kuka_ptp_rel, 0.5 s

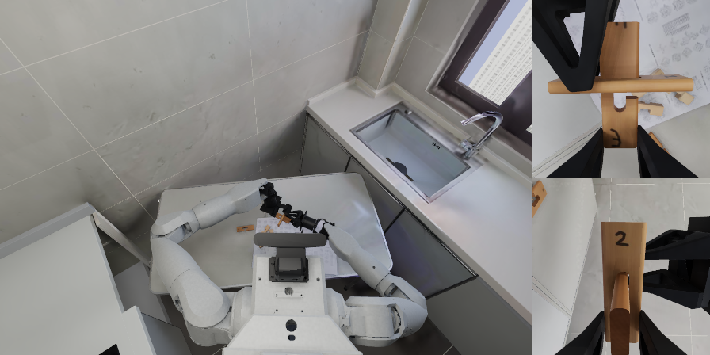R joints -12 -42 44 98 57 28 -12, 515 -22 171, 39 92 -1, 2 0 100, 27. L joints 62 40 -80 -99 -5 28 77, 516 38 180, -11 -21 -97, -88 48 -1, 27. Camera -110 38 1445, 55 3 -83, 2 -100 -2

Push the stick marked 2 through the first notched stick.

R: PTP_REL {A1 0.28, A2 -0.03, A3 -0.07, A4 0.17, A5 0.42, A6 -0.51, A7 -0.49}
R: GRIP(17.2)
L: PTP_REL {A1 0.07, A2 -0.10, A3 -0.16, A4 -0.04, A5 0.08, A6 0.06, A7 -0.08}
L: GRIP(0.0)
